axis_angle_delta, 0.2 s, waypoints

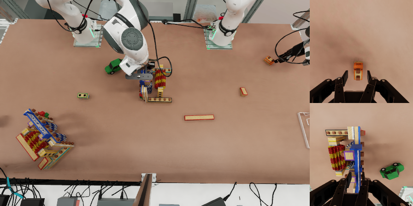R 401 -47 231, -28 1 -96, -1 -100 -1, 32. L 206 886 68, -19 -17 -97, 67 -74 0, 57. Camera 839 24 935, -32 0 -95, -1 100 0

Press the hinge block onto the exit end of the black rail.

right position: 0.6 -1.4 3.6; rotation: -0.75 0.66 0.08 0.3; gripper: 3.3
left position: -0.3 -0.3 -1.9; rotation: -0.27 0.17 -0.95 0.9; gripper: 5.8
